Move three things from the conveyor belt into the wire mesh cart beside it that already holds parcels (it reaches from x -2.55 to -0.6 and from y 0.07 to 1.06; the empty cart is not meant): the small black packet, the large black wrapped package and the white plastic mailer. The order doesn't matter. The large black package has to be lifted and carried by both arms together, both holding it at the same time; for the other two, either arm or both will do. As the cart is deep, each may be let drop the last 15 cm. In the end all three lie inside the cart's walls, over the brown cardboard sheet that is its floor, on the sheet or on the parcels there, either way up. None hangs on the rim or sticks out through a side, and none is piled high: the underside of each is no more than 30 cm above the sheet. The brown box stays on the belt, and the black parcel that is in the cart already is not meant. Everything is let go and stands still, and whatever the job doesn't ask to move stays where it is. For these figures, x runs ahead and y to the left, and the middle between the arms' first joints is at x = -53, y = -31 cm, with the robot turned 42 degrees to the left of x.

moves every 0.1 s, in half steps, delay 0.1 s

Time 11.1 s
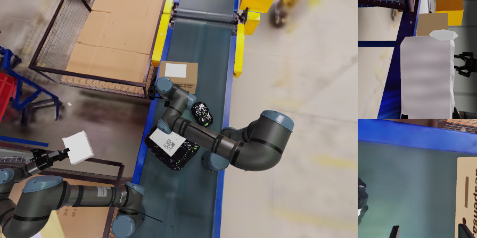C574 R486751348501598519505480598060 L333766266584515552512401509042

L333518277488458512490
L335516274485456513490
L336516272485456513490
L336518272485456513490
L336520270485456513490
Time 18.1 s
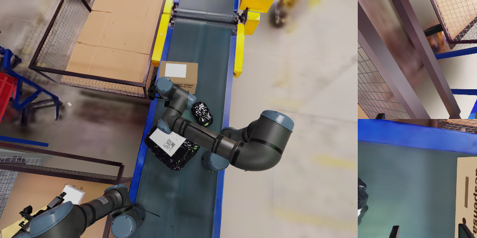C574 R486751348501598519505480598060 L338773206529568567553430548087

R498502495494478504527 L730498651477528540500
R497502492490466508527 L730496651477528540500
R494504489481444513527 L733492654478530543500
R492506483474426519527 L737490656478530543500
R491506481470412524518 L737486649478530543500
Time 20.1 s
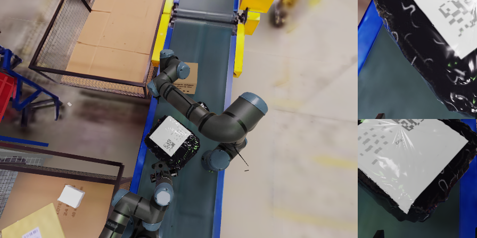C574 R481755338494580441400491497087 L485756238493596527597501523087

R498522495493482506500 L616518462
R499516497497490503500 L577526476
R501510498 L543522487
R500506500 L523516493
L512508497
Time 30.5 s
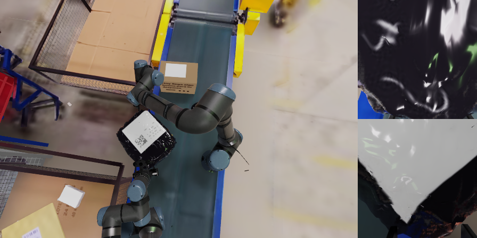C574 R445769331495578438400492498065 L456769241500596527599496512064

R467500496 L458496505503502499500
R467500496499502497500 L458496505
R465500495 L456496504503504499500
R462500496499504497500 L453496503
R460502495 L450498504
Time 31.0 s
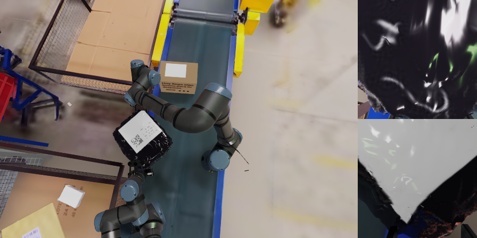C574 R440769331495578438400493500065 L450769241501596527599496511064

R460502495 L450498504
R459502494 L450498504503504499500
R459500494498502499500 L450498504
R468500494 L459498503
R467500491 L460498502
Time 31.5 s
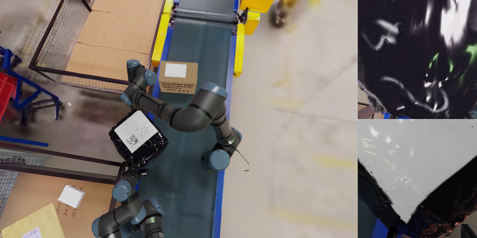C574 R434769331494578438400493501065 L442769241502596527599495509064

R467500491499502497500 L460498502
R463502490 L456498500503502499500
R461502489 L454500499
R459502488499504497500 L452500500
R459502488 L452500500503502499500
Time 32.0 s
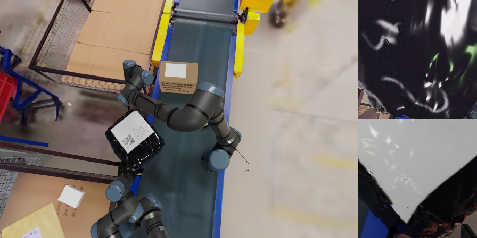C574 R429769331494578438400494502065 L436769240503596527600495508064

R457502487 L450500499
R457502489 L450500499504504500500
R466500489 L461498500
R464502488 L461500500
R465502486500502500500 L461500498
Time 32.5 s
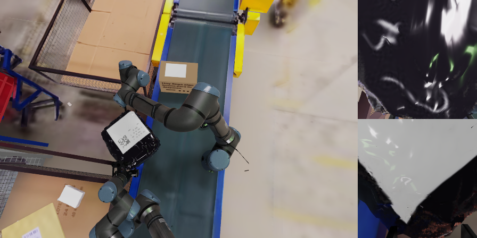C574 R423769330494578438400495504065 L429770239504596528600494507064

R461502484 L458502496
R457502483 L454502495
R455502482 L452502494503502499500
R455502482 L453502492
R455502482500502500500 L453502492
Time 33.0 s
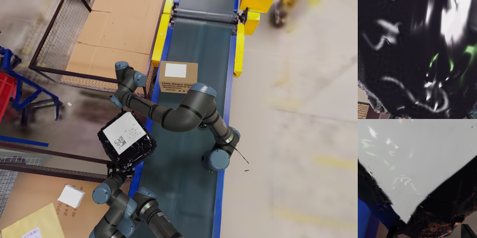C574 R418769329493579439400495505065 L422770238504596528600494506064

R454502481 L453502492
R463502485 L460500495
R462502483 L461500493504502500500
R463502481 L462502492
R460502477 L458502490
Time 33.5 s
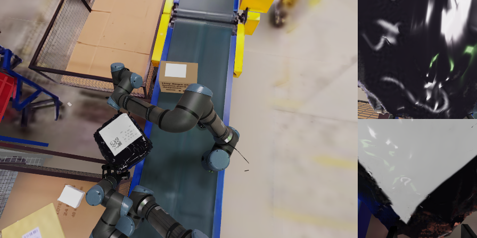C574 R412770327492579439400495505065 L416771236505596528600494505064

R456502476 L457504487
R455502473500500500500 L456504486
R453504472 L456504486
R453504472 L456506486504500500500
R453504472502500501500 L456506486
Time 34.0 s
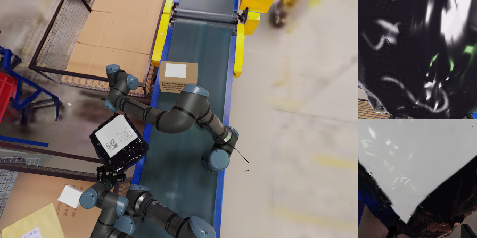C574 R406770325492579440400495506065 L410772234505596529600493504064

R462502476 L465504491
R463502475 L466506489
R462504472 L466506487504500502500
R460504471 L465506484
R458504468 L464508482505500502500
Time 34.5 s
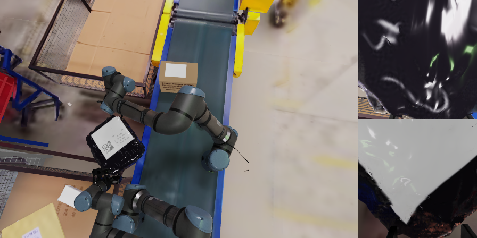C574 R400771322492580440400494506065 L404773231505595530600493504064

R456504467500498500500 L463508481
R456504467 L461508480
R456504467 L461508480
R456504467502498501500 L461508480504498500500
R465502471 L470506484
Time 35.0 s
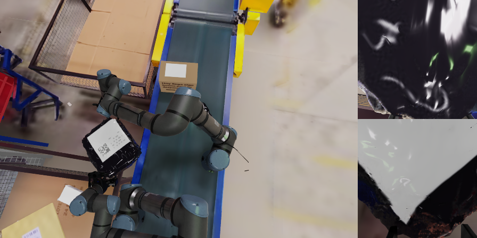C574 R394771318492580441400494505065 L398774227504595531600494505064

R464502468 L470508484
R464504468 L471508482
R463504466 L470508480504498502500
R461504465500498500500 L468508479
R460504462502496501500 L469510477
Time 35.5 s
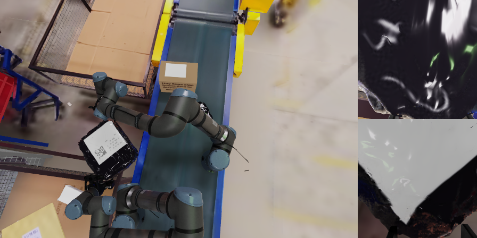C574 R389772315492581442400494505065 L393776224504595531600494505064

R460504462 L467510476505498502500
R458504461 L467510476
R458504461 L467510476
R467504467 L473508483
R467504467 L473508481
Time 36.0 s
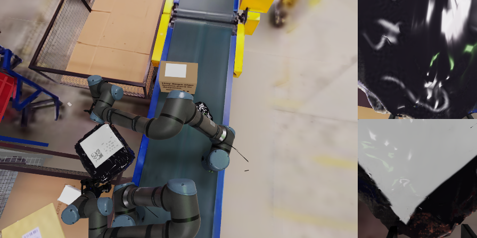C574 R383772310493581442400494504065 L388777220503595533600495506064

R467504465501498503500 L473508481504498502500
R465504462 L472510479
R463504461 L471510476
R462504458501496503500 L470510473505498502500
R462504458 L470510473
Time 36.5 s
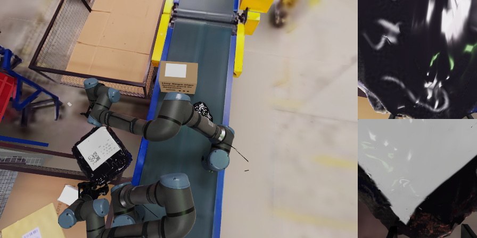C574 R378773307492582443400493503065 L384778216502594533600495507064

R460504458 L470510473505498502500
R462506458 L470510473
R467504465502496501500 L476508480
R468504464 L476510480504498502500
R468504464 L477510479
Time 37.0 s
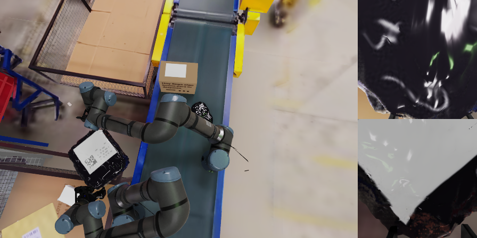C574 R373774302492582444400492502065 L380780211501594534600496508064

R467504461 L476510476504498502500
R464504457501496503500 L475510473
R465504456 L473512472504496502500
R463504455 L473512472
R463504455 L474512471504496502500
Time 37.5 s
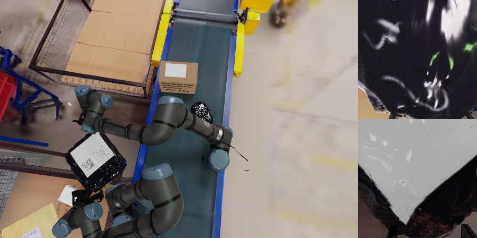C574 R368774297492583444400491500065 L376781207500594535600497509064

R465504456501496503500 L474512471505496502500
R471504463 L478510477
R473504463 L479508479
R474504464 L480508480
R476504465 L482508481
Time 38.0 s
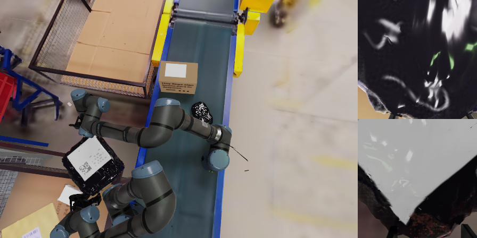C574 R363775292492583445400490499065 L373783202499593536599497511064

R476504465502498501500 L482508481503498503500
R478504466 L483506484
R479502469 L485506484
R481502469499496502500 L486506487
R482502472 L488506488
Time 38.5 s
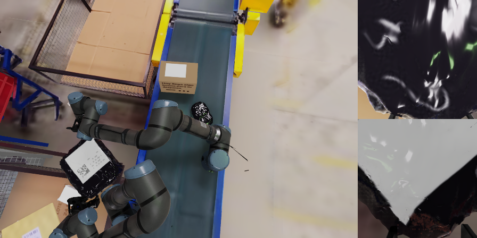C574 R360776289492584446401490499065 L370784199497593537599498511064

R484502473 L489506491
R486502474 L491504491
R487502475 L491504491
R489500475500498500500 L492502494504498502500
R488500477 L492502494
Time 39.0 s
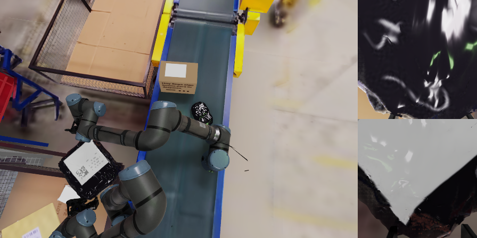C574 R358776287492584446401489498065 L369785196497593537599499512064

R490500478 L494502495
R491502481 L493502497
R493502481 L495502498
R493502481 L494502499
R492502483 L494502499
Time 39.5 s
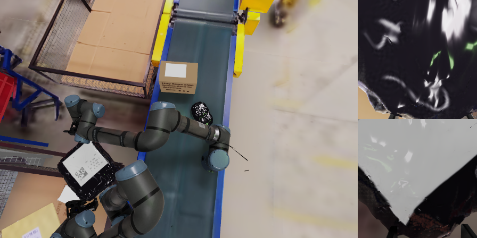C574 R357776285492584446401489497065 L368785195496593537599499512064

R492502483 L494502499
R492502483 L494502499
R495502482499498502500 L494502499
R495502482 L496502500
R495500482 L496500498
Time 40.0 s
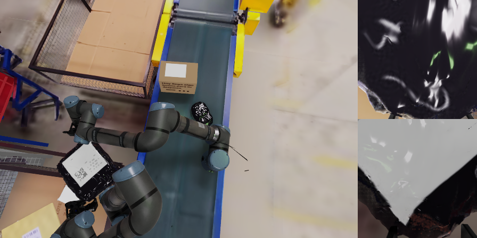C574 R356776284492584446401489497065 L367786194496593538599499512064

R495502482 L496500498
R495500482 L496500498
R494500484 L496500500
R496500485
R498500486
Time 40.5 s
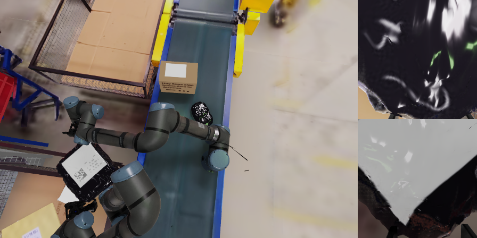C574 R355776283492584446401488497065 L366786193496593538599499512064

R497500488
R499500488
R499500488
R499500488
R499500488
R499500488
R499500488
R499500488
R499500488
R499500488
R492502479 L494504495502498501500
R484502468500496500500 L489506486
R463506441501494503500 L474514460505496504500
R445508418503494503500 L461520436506494505500
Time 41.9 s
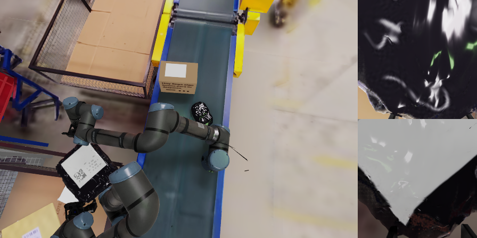C574 R354776282492584446401488497065 L366786192496592538599499513064

R422512381504492506500 L442528401507492508500
R404514353506490507500 L429536376509492509500
R398518328507490510500 L422542353508490510500
R394520312507488510500 L420548337508490510500
R399528301507488510500 L425554326508490510500
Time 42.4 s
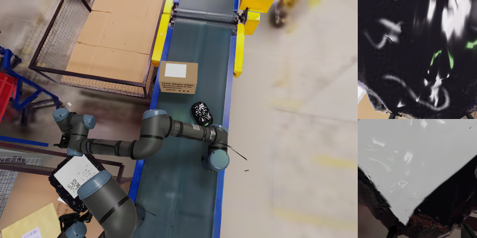C574 R342778266491585448401485492065 L357790176491591540599502517064

R407532293506488511500 L430560319508490512500
R420546290506490511500 L441570315508492512500
R429558288504490511500 L450580315506492511500
R445578293502490510500 L464594319504492511500
R457594300500492509500 L474606326502492510500
